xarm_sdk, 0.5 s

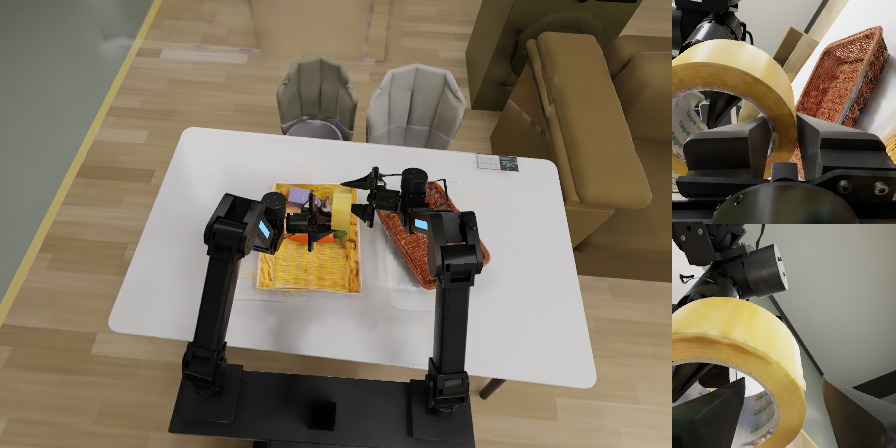R 470 -9 290, 15 98 -10, 52 0 86, 56. L 425 0 213, 13 -99 -9, -51 1 -86, 20. Camera -128 -25 1186, 49 3 -87, 7 -100 1
right.set_servo_cartesian([469.9, -8.8, 289.9, 96.4, -30.6, 168.1])
right.set_gripper_position(501)
left.set_servo_cartesian([425.5, -0.5, 213.0, -96.2, -30.2, -169.4])
left.set_gripper_position(179)

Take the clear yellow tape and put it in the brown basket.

right.set_servo_cartesian([473.2, 1.3, 289.0, 96.3, -30.4, 167.2])
right.set_gripper_position(0)
left.set_servo_cartesian([425.5, -0.5, 213.3, -96.2, -30.1, -169.4])
left.set_gripper_position(0)
